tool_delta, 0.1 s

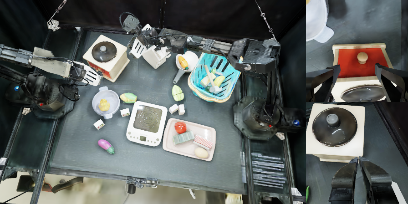R -94 727 546, -67 66 33, 43 -2 90, 0. L -245 768 432, 13 90 42, -88 -9 46, 56. Camera 877, 2 93 36, 100 -2 0

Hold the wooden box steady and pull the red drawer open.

R516501491500504501500 L498510505497498509499
